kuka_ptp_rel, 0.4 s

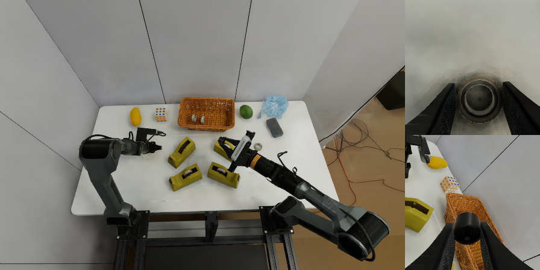R joints 35 54 -18 -33 -24 -14, 234 -88 272, 69 70 -20, 62 -42 66, 23. L joints -4 111 -40 2 -7 -3, 370 269 17, 50 -5 -87, -9 -100 0, 43. Camera -154 -1 974, 52 0 -86, -4 -100 -2

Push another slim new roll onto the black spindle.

R: GRIP(0.0)
L: PTP_REL {A1 -0.14, A2 -2.52, A3 0.82, A4 -1.17, A5 0.34, A6 0.27}
L: GRIP(33.3)
